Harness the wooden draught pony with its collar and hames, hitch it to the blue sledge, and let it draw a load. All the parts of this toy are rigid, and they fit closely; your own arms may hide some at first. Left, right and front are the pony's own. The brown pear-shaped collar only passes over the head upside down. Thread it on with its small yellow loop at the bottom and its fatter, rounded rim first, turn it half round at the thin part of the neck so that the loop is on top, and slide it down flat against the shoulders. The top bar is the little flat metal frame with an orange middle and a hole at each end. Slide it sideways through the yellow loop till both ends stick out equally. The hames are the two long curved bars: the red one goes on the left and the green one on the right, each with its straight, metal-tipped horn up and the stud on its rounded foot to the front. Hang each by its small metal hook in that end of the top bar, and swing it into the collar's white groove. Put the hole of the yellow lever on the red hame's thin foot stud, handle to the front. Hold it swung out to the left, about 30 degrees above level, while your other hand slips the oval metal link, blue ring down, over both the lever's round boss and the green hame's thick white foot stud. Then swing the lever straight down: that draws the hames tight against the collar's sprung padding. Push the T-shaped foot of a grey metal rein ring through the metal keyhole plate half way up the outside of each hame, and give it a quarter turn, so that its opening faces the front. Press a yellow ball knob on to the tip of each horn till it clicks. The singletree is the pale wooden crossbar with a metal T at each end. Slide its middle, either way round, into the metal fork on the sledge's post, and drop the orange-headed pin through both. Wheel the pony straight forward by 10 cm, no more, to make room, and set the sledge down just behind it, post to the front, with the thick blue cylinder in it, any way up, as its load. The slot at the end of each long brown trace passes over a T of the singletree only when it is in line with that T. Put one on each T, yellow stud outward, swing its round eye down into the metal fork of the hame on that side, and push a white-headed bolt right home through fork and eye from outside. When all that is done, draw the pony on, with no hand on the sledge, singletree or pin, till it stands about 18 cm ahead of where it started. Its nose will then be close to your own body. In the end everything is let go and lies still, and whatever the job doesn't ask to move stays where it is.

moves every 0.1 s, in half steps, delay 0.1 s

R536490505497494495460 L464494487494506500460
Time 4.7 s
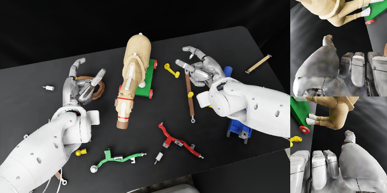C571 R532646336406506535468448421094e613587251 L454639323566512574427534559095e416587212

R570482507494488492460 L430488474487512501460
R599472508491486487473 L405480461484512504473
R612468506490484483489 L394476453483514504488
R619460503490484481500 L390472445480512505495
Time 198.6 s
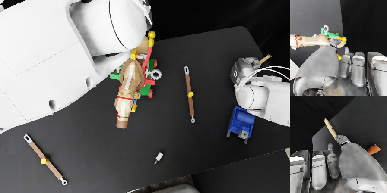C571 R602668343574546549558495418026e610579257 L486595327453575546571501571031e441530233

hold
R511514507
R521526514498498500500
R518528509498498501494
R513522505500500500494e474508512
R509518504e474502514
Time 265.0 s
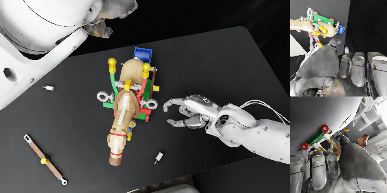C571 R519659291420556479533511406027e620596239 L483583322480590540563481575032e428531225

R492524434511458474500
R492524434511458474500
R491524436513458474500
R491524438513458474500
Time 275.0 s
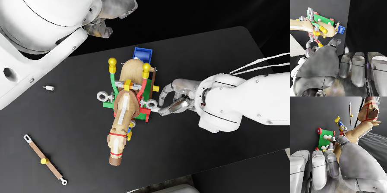C571 R515637292441574468486451414023e598540261 L483583322480590540563481575032e428531225

R527480507e516478485
R505494503e497486497
hold
hold
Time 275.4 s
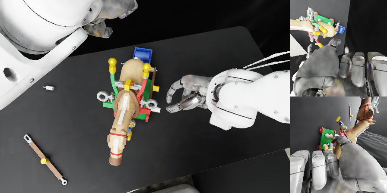C571 R519634293441574468486451414023e601536259 L483583322480590540563481575032e427531224

hold
L475530492498496491500
L453558482497490481500
L433580473496484474500
L424588466497480472500
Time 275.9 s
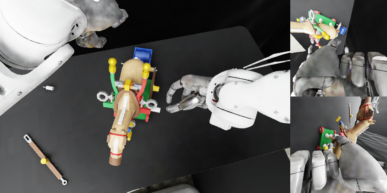C571 R519634293441574468486451414023e601536259 L476591320486592538558476578032e421536221

L420590459495476472500
L422588456496476474500
L424588450498474475500
L425586446498472475500
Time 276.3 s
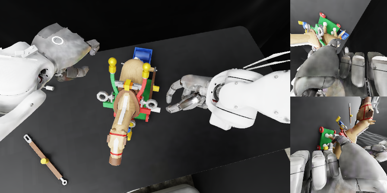C571 R519634293441574468486451414023e601536259 L460609311499594534538468587032e409547210

L426582440498470475500
L428580434498468477500
L429578430499466479500
L432576427499466479500
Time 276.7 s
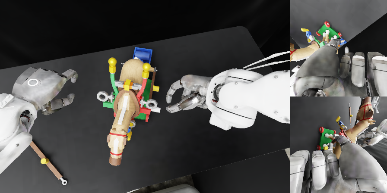C571 R519634293441574468486451414023e601536259 L444626298508593535511465593032e402556196

L433574423499466479500
L434572417499464481500
L437568414498464483500
L440564413498462483500
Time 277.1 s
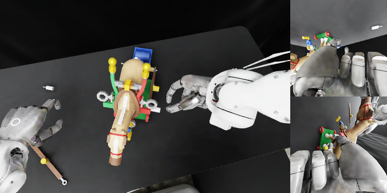C571 R519634293441574468486451414023e601536259 L430642282513592537481465592032e399562182

L442562409498460485500
L443560405497460487500
L446558402497458487500
L448558402497456487500
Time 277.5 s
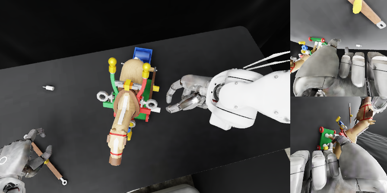C571 R519634293441574468486451414023e601536259 L417655263511591540451470582032e399564171

L460550420497460489500
L471544435498464491500
L488524466499482496500
L498506491
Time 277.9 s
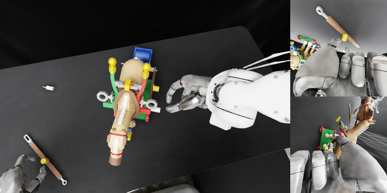C571 R519634293441574468486451414023e601536259 L409664247507591541429476566032e399565168

hold
hold
hold
L502514507
L504530516
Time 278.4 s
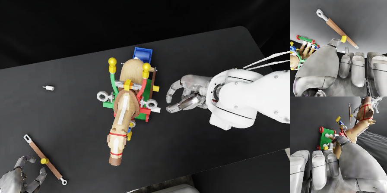C571 R519634293441574468486451414023e601536259 L409665247507591541428476565032e399566169

L507530514502500500492
L505524512502500500492
L504520509
L504516507
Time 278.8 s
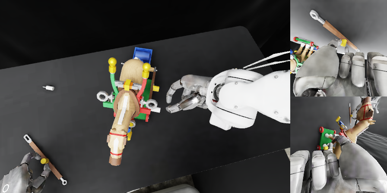C571 R519634293441574468486451414023e601536259 L410671250507591542428475565026e399569176

L501510502500500500476e502510499
L500502500500500500476e500506492
L499502496498500500487
L500502500500500500487
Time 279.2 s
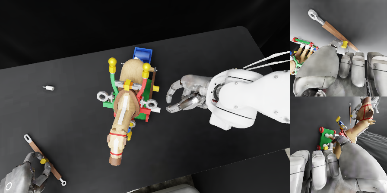C571 R519634293441574468486451414023e601536259 L410672251507591542428475565016e399571177

L500502500500500500487
L500484498
L499468498
L496450501
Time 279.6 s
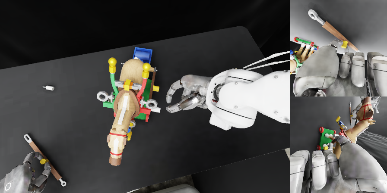C571 R519634293441574468486451414023e601536259 L410670251507591541429476566016e399570175

L498436501
L496462501
L494490499
hold
